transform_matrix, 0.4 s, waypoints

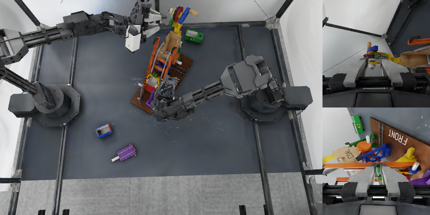R 56 -32 122, 81 -19 -56, -49 32 -81, 9. L 204 -20 332, 19 -95 -25, -32 19 -93, 25. Camera -319 -13 968, 30 1 -95, -2 -100 -1
right matrix: -0.333 -0.486 0.808 0.056 -0.929 0.316 -0.192 -0.032 -0.162 -0.815 -0.556 0.122; gripper: 0.009
left matrix: -0.929 -0.318 0.188 0.204 -0.256 0.186 -0.949 -0.020 0.267 -0.930 -0.255 0.332; gripper: 0.025

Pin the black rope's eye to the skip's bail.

right matrix: -0.332 -0.486 0.809 0.056 -0.929 0.317 -0.191 -0.032 -0.163 -0.815 -0.556 0.122; gripper: 0.000
left matrix: -0.930 -0.319 0.183 0.206 -0.255 0.201 -0.946 -0.024 0.265 -0.926 -0.268 0.325
